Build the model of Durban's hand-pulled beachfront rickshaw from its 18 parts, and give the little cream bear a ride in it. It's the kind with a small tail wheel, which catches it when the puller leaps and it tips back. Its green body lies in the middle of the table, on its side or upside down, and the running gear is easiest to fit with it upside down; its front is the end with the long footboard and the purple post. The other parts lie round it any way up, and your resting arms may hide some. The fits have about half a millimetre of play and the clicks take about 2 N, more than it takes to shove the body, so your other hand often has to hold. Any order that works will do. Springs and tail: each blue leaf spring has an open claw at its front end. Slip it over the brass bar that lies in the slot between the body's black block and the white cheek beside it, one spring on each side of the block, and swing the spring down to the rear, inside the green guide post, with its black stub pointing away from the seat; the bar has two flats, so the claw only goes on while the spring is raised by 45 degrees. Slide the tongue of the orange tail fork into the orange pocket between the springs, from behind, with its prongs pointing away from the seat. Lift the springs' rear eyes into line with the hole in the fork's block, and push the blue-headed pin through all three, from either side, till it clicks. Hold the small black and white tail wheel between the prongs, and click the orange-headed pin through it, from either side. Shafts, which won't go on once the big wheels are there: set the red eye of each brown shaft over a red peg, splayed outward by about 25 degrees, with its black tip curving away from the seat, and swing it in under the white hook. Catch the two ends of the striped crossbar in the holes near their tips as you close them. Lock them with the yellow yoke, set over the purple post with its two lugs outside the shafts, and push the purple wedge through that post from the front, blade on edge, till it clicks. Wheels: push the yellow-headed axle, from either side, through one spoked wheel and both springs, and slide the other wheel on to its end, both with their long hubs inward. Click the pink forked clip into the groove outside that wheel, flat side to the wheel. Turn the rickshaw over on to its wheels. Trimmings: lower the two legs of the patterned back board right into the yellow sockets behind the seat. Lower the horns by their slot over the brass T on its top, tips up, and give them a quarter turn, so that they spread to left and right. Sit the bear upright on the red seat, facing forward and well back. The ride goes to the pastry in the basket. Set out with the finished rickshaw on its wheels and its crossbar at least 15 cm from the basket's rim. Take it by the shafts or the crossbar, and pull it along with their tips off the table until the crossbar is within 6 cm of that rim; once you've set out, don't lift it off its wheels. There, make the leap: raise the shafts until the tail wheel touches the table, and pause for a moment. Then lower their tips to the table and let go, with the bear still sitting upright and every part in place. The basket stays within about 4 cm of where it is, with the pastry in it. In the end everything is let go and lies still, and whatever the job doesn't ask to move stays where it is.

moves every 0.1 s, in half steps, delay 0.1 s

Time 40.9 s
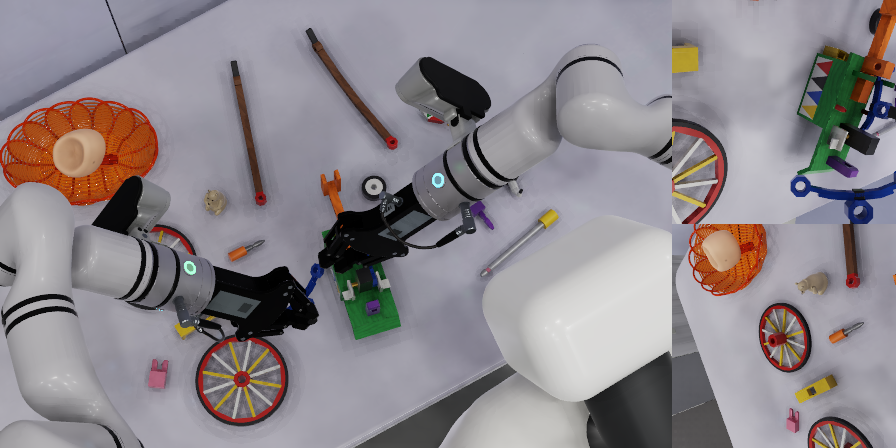C570 R502764331432569475572569496016e605723336 L497769319572570497562439550010e456701273

hold
hold
hold
hold
R493508496501498503500
R488516493501498505500
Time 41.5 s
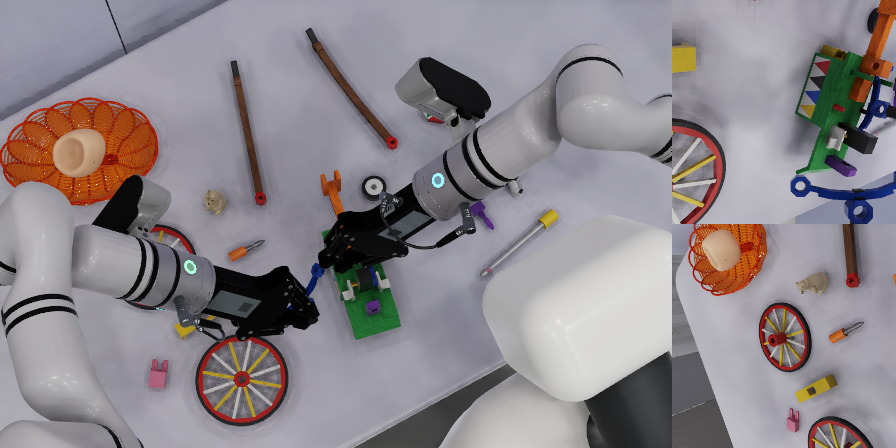C570 R502764331432569475572569497016e606723337 L497769319572570497562439549010e456701273

R486520492
R483520493e500492516
R482520494e498488524
R485518498
R491512499
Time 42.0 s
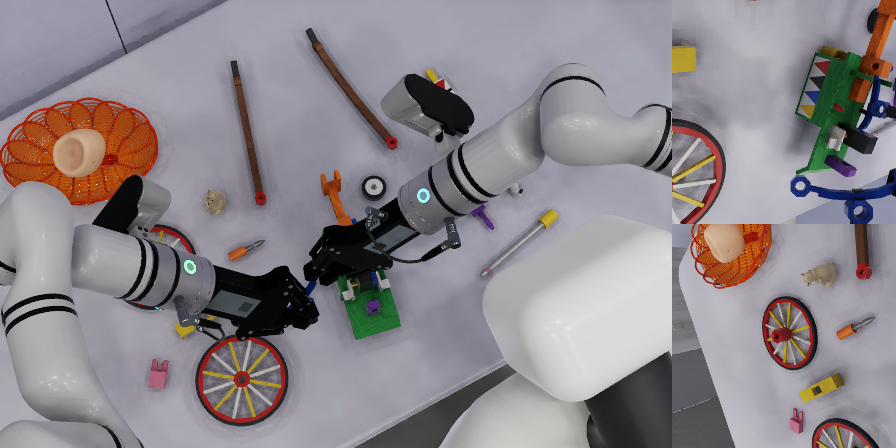C570 R498768329431568475570571497016e606722338 L497769319572570497562439549010e456701273

R495504497
R498502499e504488521
Re506484526
R501504505
R500504504
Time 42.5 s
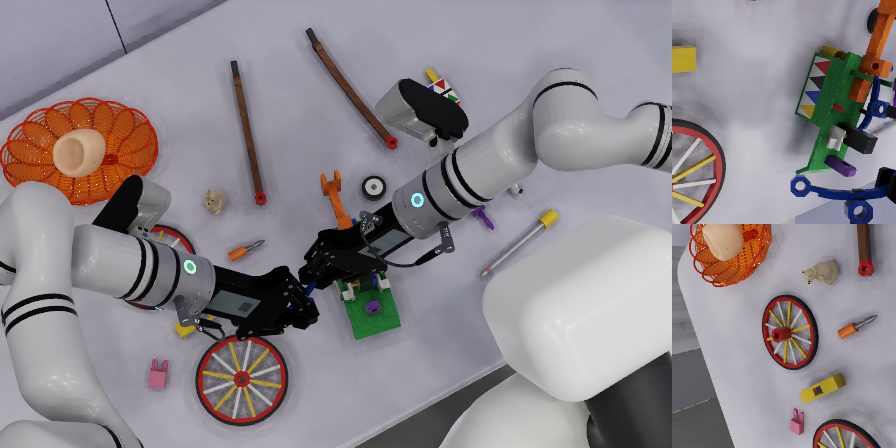C570 R497769328431568475570571497016e606721340 L497769319572570497562439549010e456701273

R500502500498500499484
R500502500498500499484
R500502500500500500493e503488518
R500500500500500500495e503490515
R501500503500500500495
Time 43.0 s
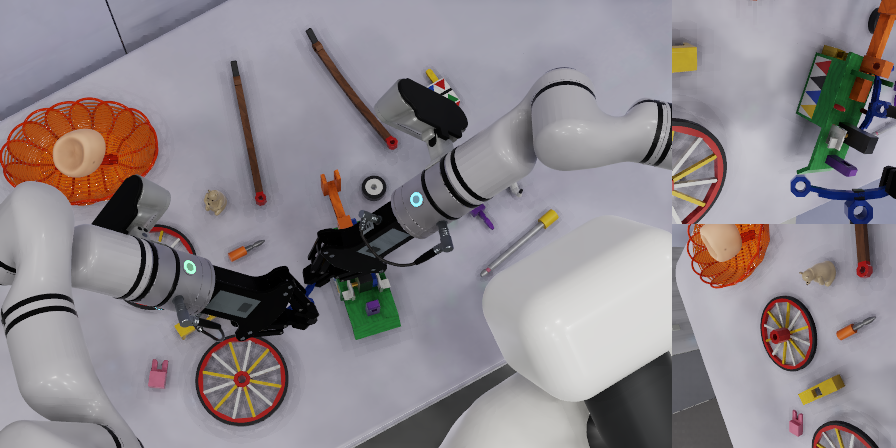C570 R497770329431568475571571497006e606720342 L497769319572570497562439549010e456701273

R500500500500500500495
hold
hold
L500500500500500500514
L500500500501500498510
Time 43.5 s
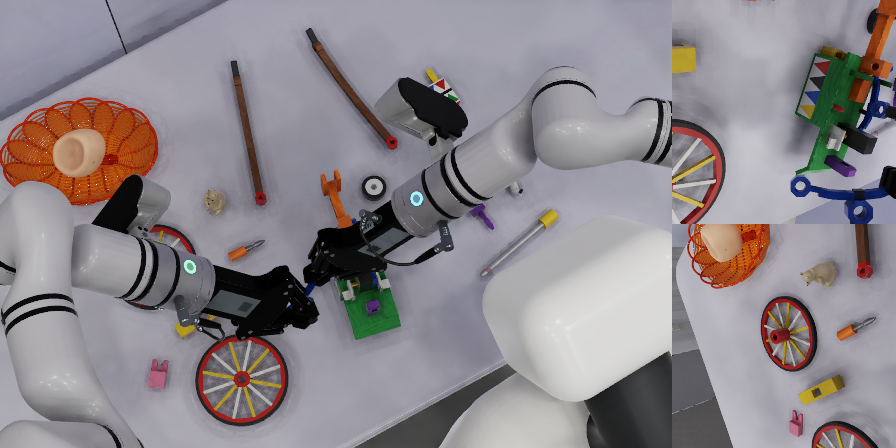C570 R497770329431568475571571497006e606720342 L497769319572570497562439549011e456701273

L490492501501500498507
L481482501
Re502490513 L466468503
Re503490515 L457460503
R499500506487518495495 L471474506521512503500
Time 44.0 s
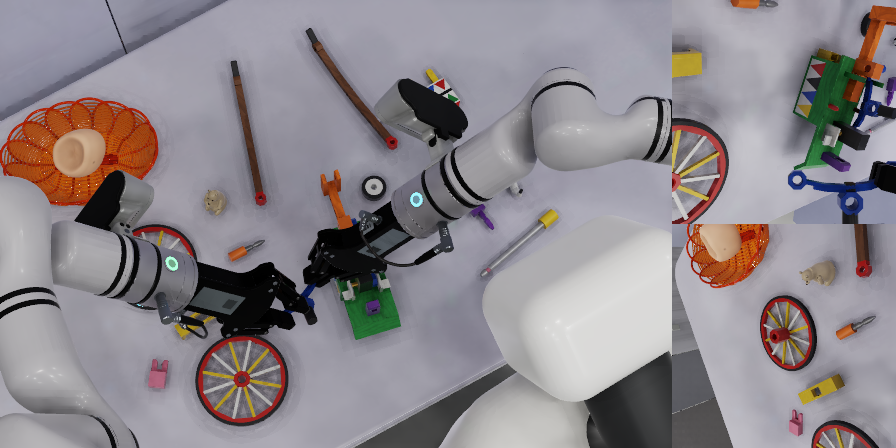C570 R497770329431568475571571497006e606719342 L493765319572569497561438549019e455699273

R496502507472538488495 L488490509542526503500
R494504506457556487495 L493502508560540507500
R493504505448568486495 L490502510575548511500
R494504506445572487495 L490502510577552515500
R491502504443572490495e493524448 L488504509575552518500
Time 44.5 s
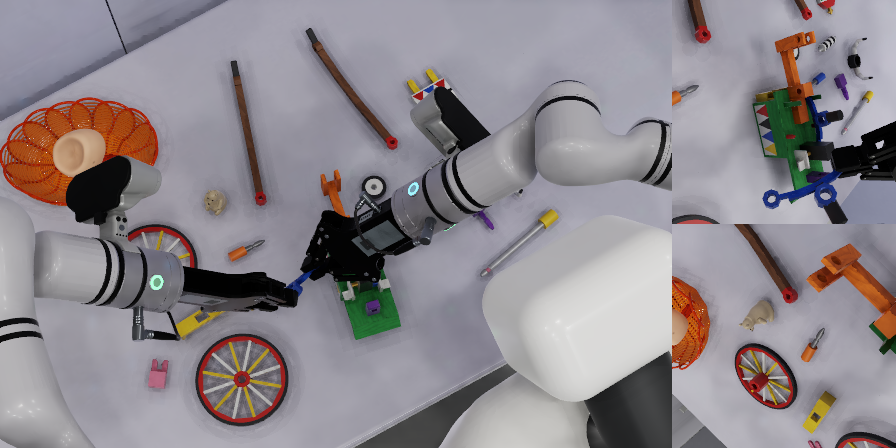C570 R496771332429569484564552443006e605724335 L490762322569572508573432491019e452700265

R490502506442572492495e493520448 L490502510576554521500
R491502508443572495495 L490502510575552523500
R492500507448564498495 L490504510572552528500
R492502502454554499495 L490504510571552529500
R492500502468540500495e506500497 L489502512569554533500
